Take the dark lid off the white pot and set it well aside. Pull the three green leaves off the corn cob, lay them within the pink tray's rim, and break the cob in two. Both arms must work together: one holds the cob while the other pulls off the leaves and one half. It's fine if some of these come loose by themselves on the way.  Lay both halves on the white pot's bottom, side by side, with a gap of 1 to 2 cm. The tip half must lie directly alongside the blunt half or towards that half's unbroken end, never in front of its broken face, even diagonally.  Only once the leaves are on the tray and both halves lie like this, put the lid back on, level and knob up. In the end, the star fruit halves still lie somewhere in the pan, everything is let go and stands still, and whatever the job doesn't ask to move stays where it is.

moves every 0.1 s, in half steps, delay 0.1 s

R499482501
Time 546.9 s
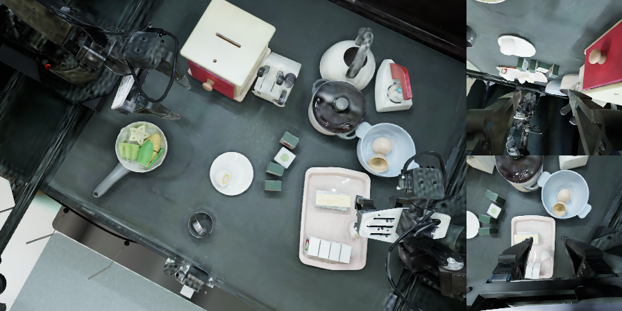C584 R573654242498588547600505495060 L479644288572560465530520593060

R496464501
R490422504500496497500
R487388506499490496500
R479404513492472483500
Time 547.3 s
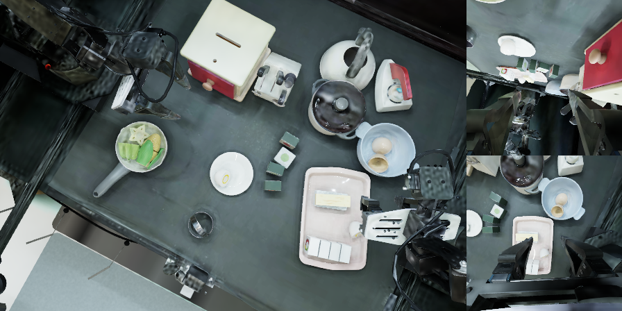C584 R574646242499588547600502498060 L479644288572560465530520593060

R472432522486458469500
R463458533484448464500
R460468539481442463500
R458474546479438468500
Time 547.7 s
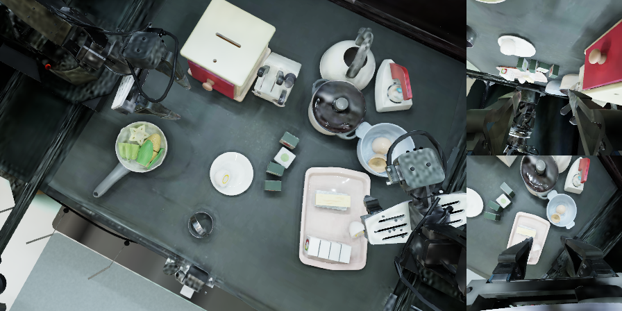C584 R570635246505592540594482529060 L479644288572560465530520593060

R456476550476436470500
R457478557476436476500
R458478561476434479500
R461480567475432484495
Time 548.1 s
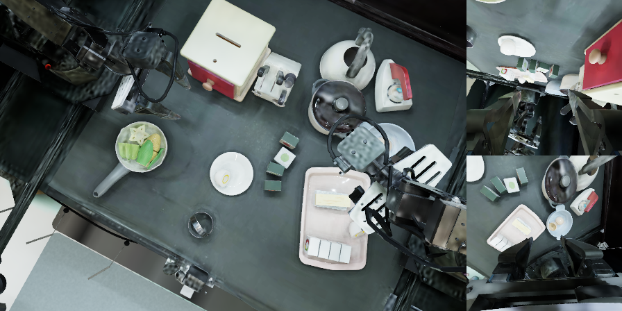C584 R564633254510595529566472570060 L479644288572560465530520593060

R461480570475432487495
R464482577475432493500
R467484580475430496500
R472486586476430500500
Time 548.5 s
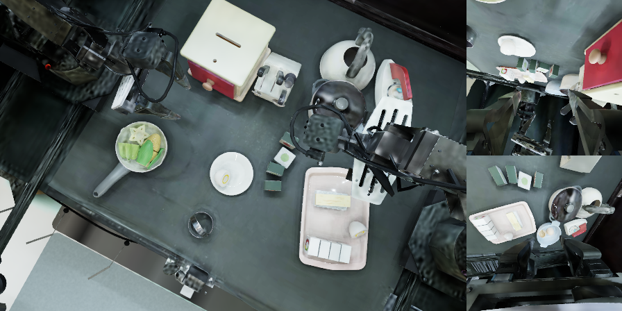C584 R558631268510598516516483597056 L479644288572560465530520593060

R475486589479428503500
R480488595480428507500
R486488596481426512500
R490504584487438512500
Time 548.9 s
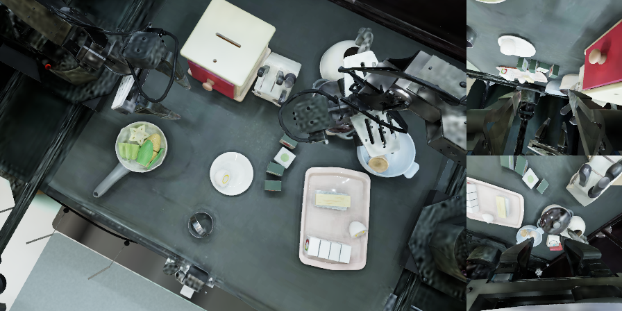C584 R555632282506600505473496596056 L479644288572560465530520593060

R491516575491450514500
R492544548497470511500
R493562528501488510500
R494556511501496507500
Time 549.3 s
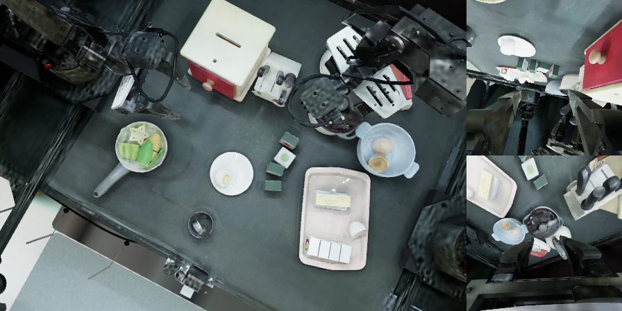C584 R555640293501600500446500584056 L479644288572560465530520593060

R497540503
R497516503
R498502504
R500494503
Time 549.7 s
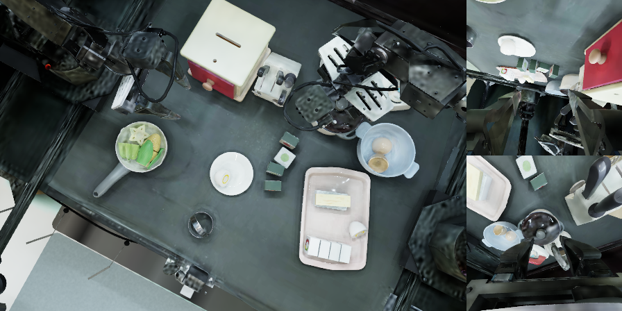C584 R554646293500600500445500583056 L479644288572560465530520593060

R500492503
R500492503
R500490503
R500490503
R500492503
R499490501
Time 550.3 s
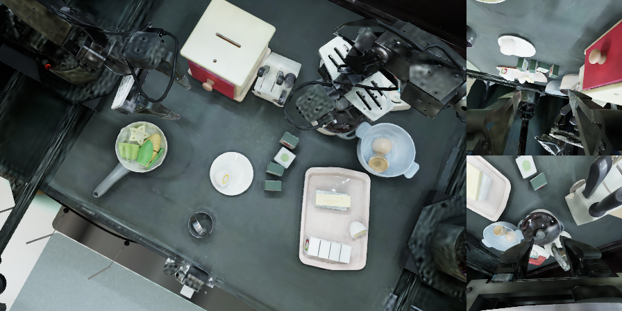C584 R554646293500600499445500584056 L479644288572560465530520593060

R499490501
R499490501
R499490501
R499492501
R499490501
R499490501
R499492501
R500492503
R500494503
R500496500
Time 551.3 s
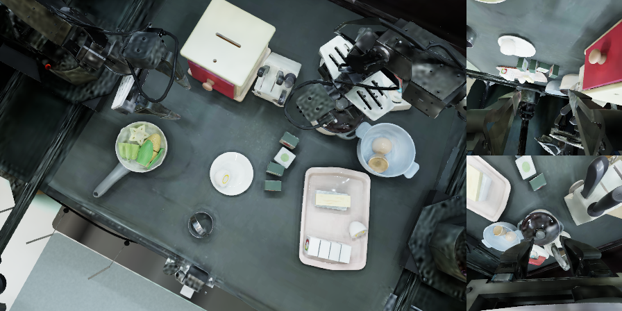C584 R554646293499600500445500584056 L479644288572560465530520593060

hold
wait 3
R506506500
R513514499
R531532499
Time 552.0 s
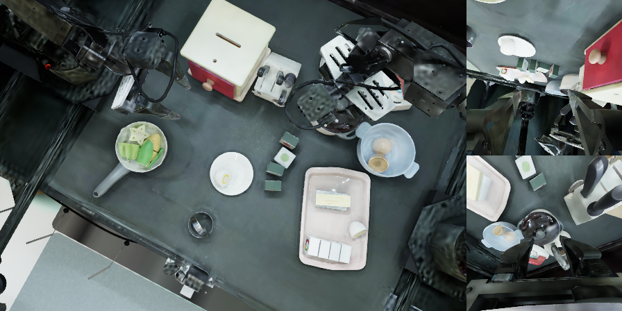C584 R555646293498600500445499584056 L479644288572560465530520593060

R546546497501502501500
R534550499
R516548499
R504536499
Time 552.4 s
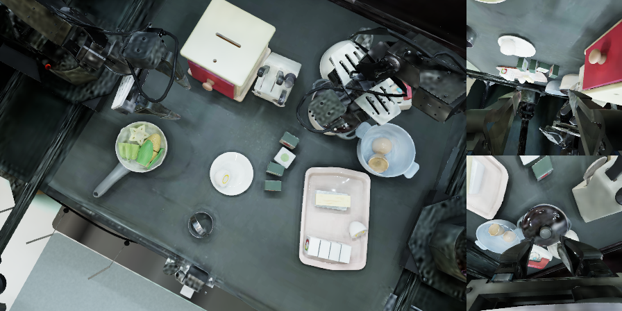C584 R561653293497600501446497584056 L479644288572560465530520593060

R503532497
R502522496
R502518496
R501512499
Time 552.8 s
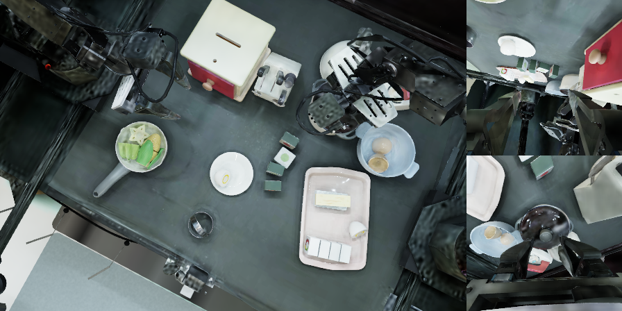C584 R561656293497600502446496584056 L479644288572560465530520593060

R500512497
R501512499
R500512497
R500512497
R501512499
R500512497
R501512499
R501510499
R501512499
R501512499
R501512499
R501512499
R501504499
R500494500
R499474501
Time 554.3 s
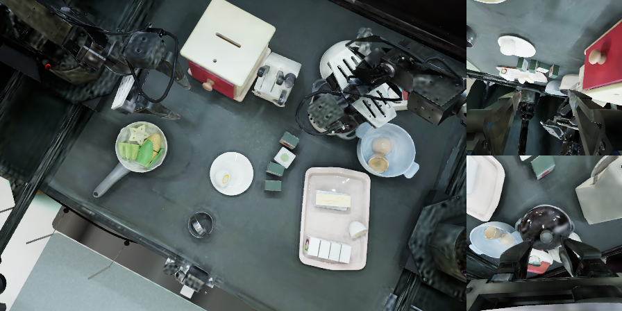C584 R561657293498600501446498584056 L479644288572560465530520593060

R495456507
R494468508
R495488507
R496510504
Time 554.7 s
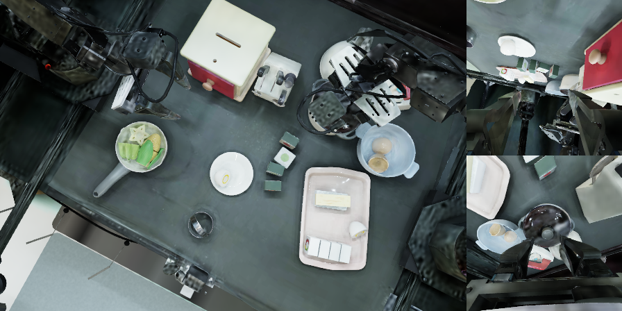C584 R561654293499600500446500584056 L479644288572560465530520593060

R497522503
R500524497
R502522496
R500512497
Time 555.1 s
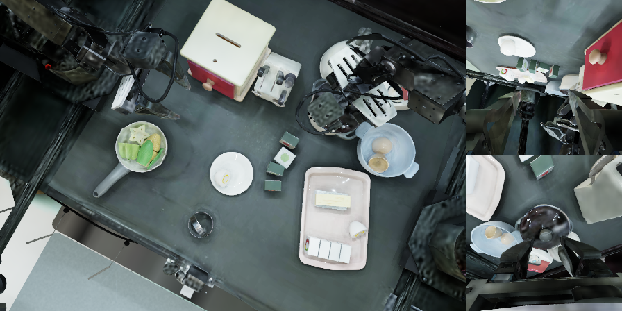C584 R561656293497600501446497584056 L479644288572560465530520593060

R500508497
R500504497
R502504496
R500504497
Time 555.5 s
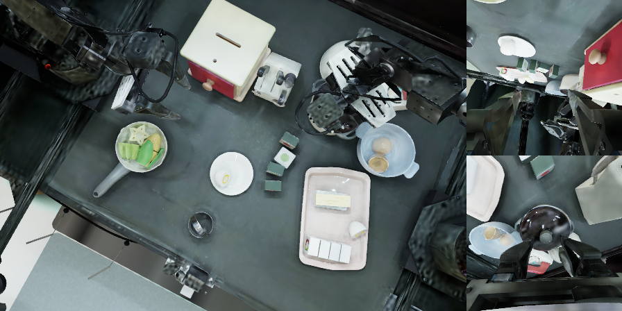C584 R561657293497600501446498584056 L479644288572560465530520593060

hold
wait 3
R499500499500500500460
R500500497500498500460
R501500499500498500460
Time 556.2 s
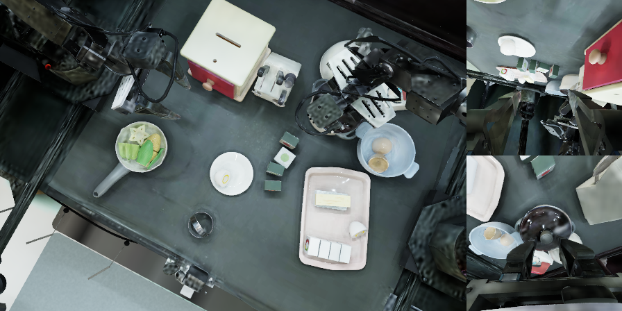C584 R561657293498600501446498584024 L479644288572560465530520593060

R500500497500500500477
R499500499500500500477
R500500500500500500477
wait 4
R499490499
R500480497
R499442499
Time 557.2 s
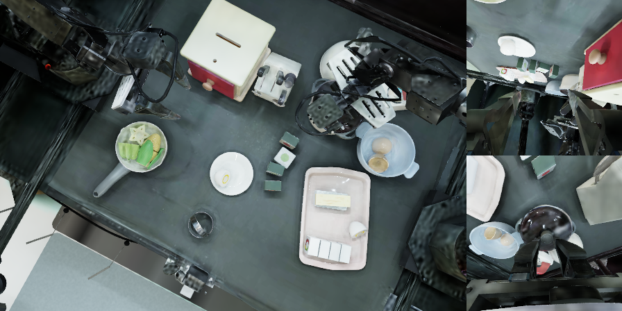C584 R561657293498600500446499584024 L479644288572560465530520594060

R494404503
R483376499
R478366493
R445402466
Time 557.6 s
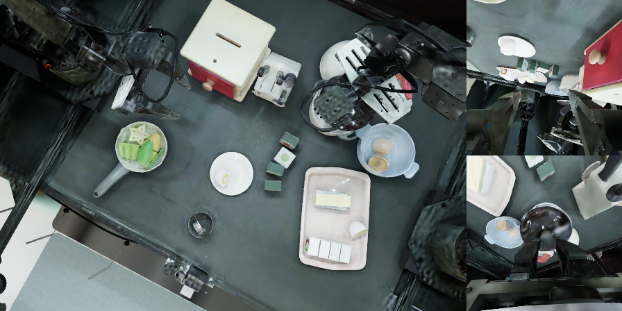C584 R561641292499600499447500585024 L479644288572560465530520594060

R416440441
R393472416504494502490
R386486406504494502490
R393496398
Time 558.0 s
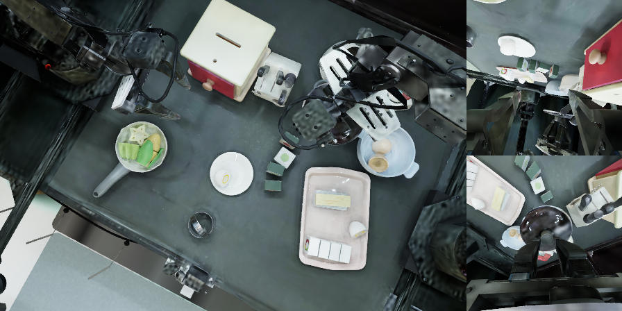C584 R548635281499600500447500585024 L479644288572560465530520594060

R397498391
R405498384
R411498379
R420498371
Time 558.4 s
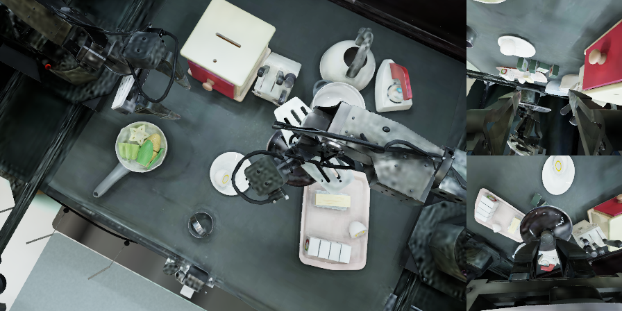C584 R532636261500600500447500585024 L479644288572560465530520594060

R427500367
R436500359
R443500355
R454514367
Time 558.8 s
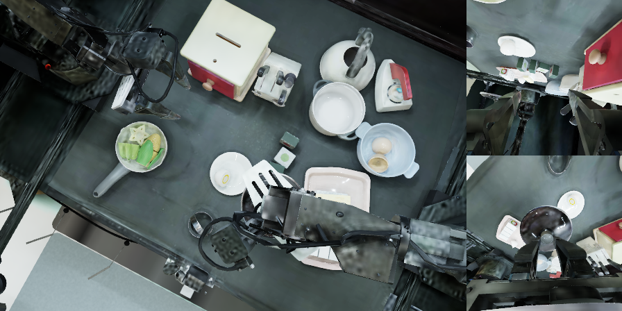C584 R520638238500600500447500585024 L479644288572560465530520594060

R461530382
R470566422
R477596451
R491624478
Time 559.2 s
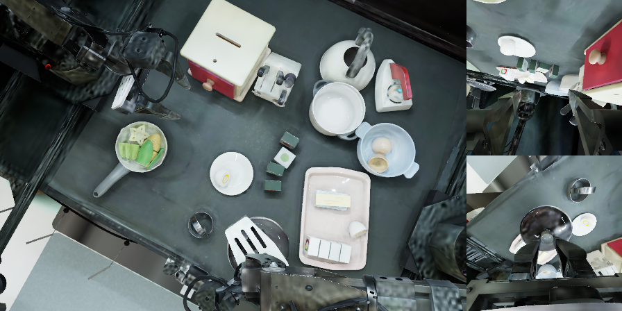C584 R514649218499600500446499584024 L479644288572560465530520594060

R500636492
R505610493
R503580495
R502544496
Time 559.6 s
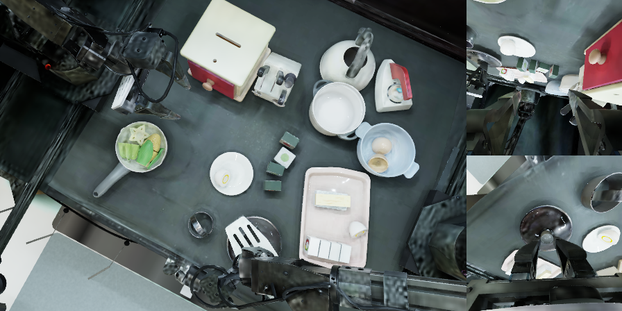C584 R515670218499600501446499584024 L479644288572560465530520594060

R500524494
R499508496
R499508496
R500508494
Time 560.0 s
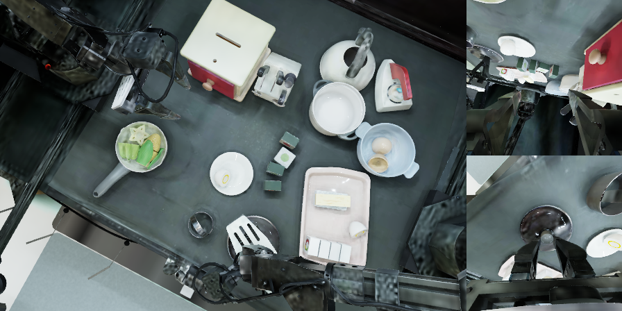C584 R515672218499600501446499584024 L479644288572560465530520594060

R500506494
R499506496
R499506496
R497506494
R499506496
R499506496
R499506496
R499506496
R499506496
R499506496
R500508494
R499506496
R499506496500498500522 L500494500
R499506496500498500522 L500490500503502500500
R500494494500500500517 L498492489524518500500
R497474494 L498494477543534500500
R495434494 L491496465552546502495
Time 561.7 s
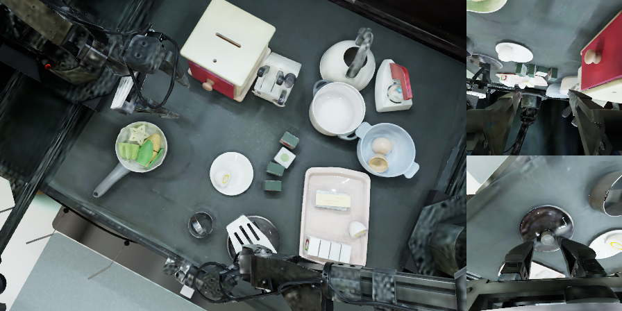C584 R515673218500600501446500584045 L478645289569564467536509593060

R486392494 L488498462554550503495
R478354493500498508500 L478500461553554506494
R476340492500498508500 L474502459552556507500
R483336493500500508500 L467500457551562509500
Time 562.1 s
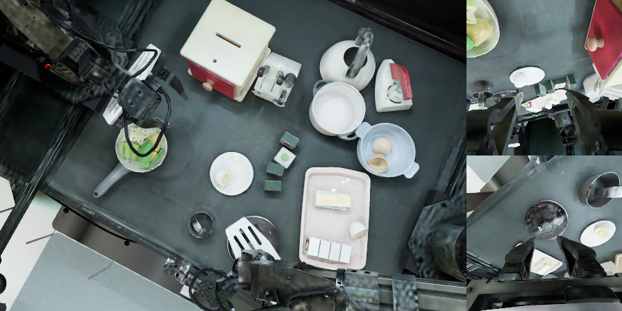C584 R515655218502600500446501584045 L474647283555579473568476570053

R490336495501500510500 L462500454549564510500
R493362517502512520500 L453498453546568513495
R492390536501524528500 L449498455545570514495
R486434574500544545500 L443496454540574515495
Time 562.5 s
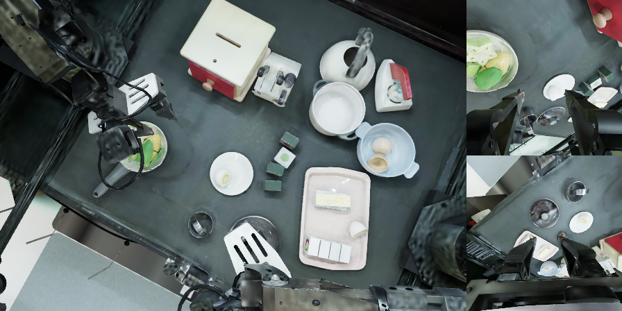C584 R514635219497600500450498586045 L467649277541589480589466531050

R481468605501560558500 L437494454537576518500
R493488624499570565500 L437498457533572519500
R504492628500570569500 L441504458527566519500
R513488623499566571500 L458520465519550515500
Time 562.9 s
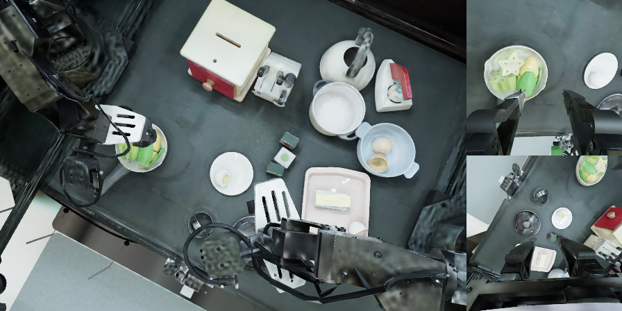C584 R513632236466594507487488599045 L456650271523597489594475478046

R517488616500562569500 L473532470512536511500
R507492604502552568500 L491546478504520504500
R496500595505542565500 L502558482499508501500
R478512581508530560505 L502550490
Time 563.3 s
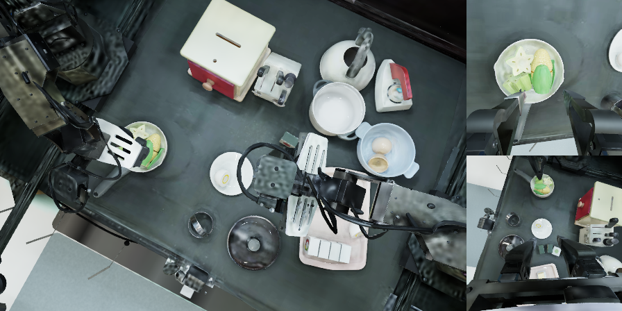C584 R515633258435571526532494595045 L452659267515599493589483457046

R465518574510522556505 L502536496
R446540559514512549508 L501516499
R436556552516508545505 L500506500
R437566540517504543507
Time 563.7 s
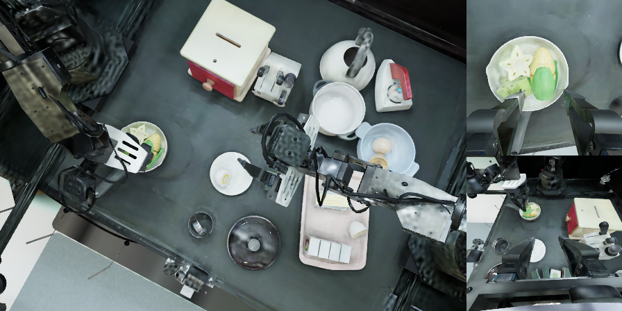C584 R507638268421549537542499591053 L452664266515599493588483455046

R443572535518502541505
R462552523515500532500
R476530516513500523500
R485504510508500515500
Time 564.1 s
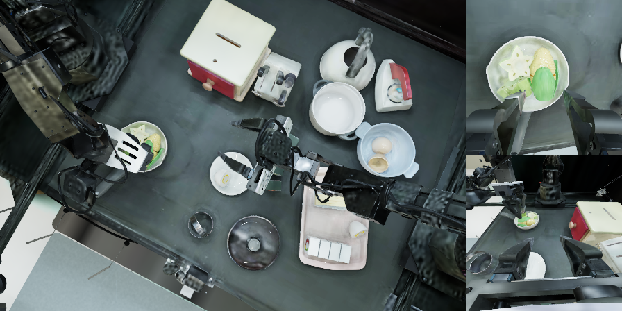C584 R499652273413527542543500590058 L452664267515599493588483456046

R491494508504500507500
R493488507503500506500
R494486505
R494486505
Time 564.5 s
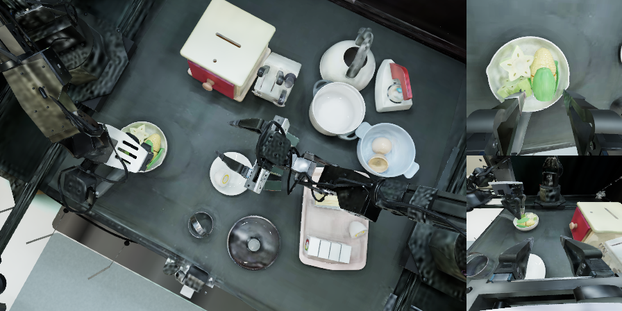C584 R498652273413525542543500590058 L452664267515599493588483456046

R494486505
R494486505
R494486505
R493488504
R493488504
R497490505
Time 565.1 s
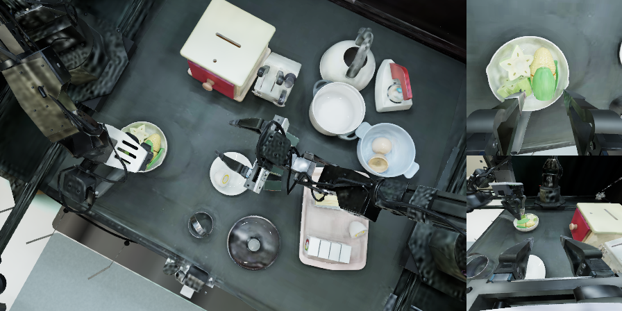C584 R498652273413525542543500590058 L452664266515599493588483456046

R497492503
R497492503
R497492503
R498492504
R497490503
R497492503
R498494504
R499494501
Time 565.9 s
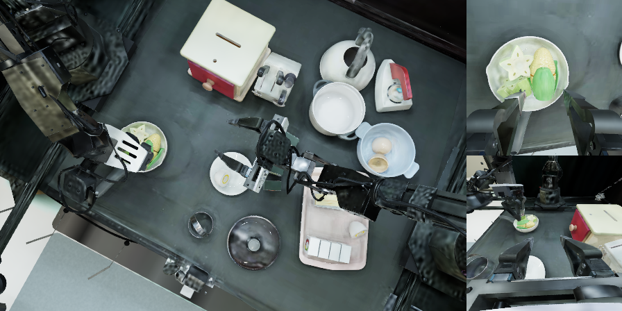C584 R498651274412524542543500590058 L452664267515599493588483456046

R499496501
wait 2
R492498485500498500500 L500506500501498501500
R485498471500494500500 L503512497501496501500
R470498430500484500500 L501516499503494503500
R455498390500474500500 L502518496501492504500
R451498364500470500500 L502514496
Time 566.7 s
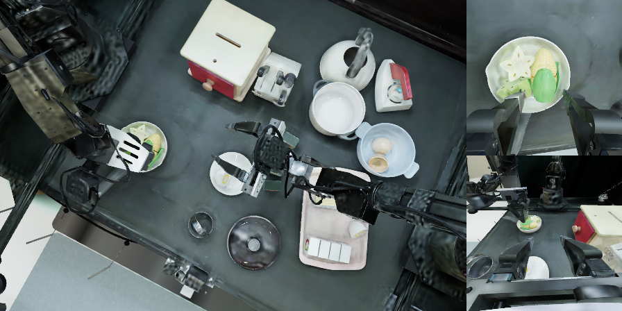C584 R495651269411523539540500592058 L452665267514599494590484458046

R454498359500470500500 L503508495
R461498360500470500500 L502504496
R467498361501470499500 L502502496
R478500391501476499500 L500500494
